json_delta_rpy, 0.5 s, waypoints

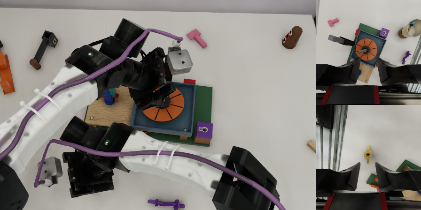R 180 148 52, -16 46 -87, 95 31 -1, 52. L 362 -8 180, 22 -66 -72, -96 -26 -5, 55. Camera -12 22 863, 44 -4 -90, -1 -100 4

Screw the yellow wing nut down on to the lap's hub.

{"right": {"position": {"x": -5.4, "y": 18.0, "z": -23.6}, "rotation": {"roll": 0.3, "pitch": -0.7, "yaw": -0.2}, "grip": 0.56}}
